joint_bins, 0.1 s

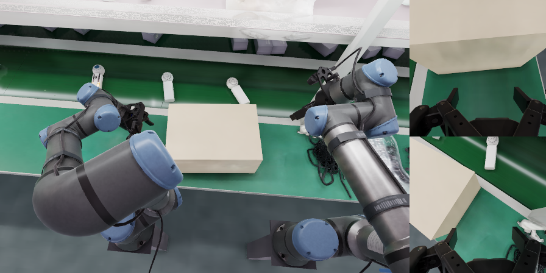R joints -79 -73 -120 -62 107 -25, 422 -282 273, 18 33 -93, 62 -77 -15, 88. L joints -51 -83 -132 -76 65 133, 364 287 116, 0 -53 -85, -100 0 0, 88. Camera -91 40 1015, 46 2 -89, 8 -100 2

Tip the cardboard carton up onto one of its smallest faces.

124 119 124 135 140 108 255 128 128 128 128 128 128 255
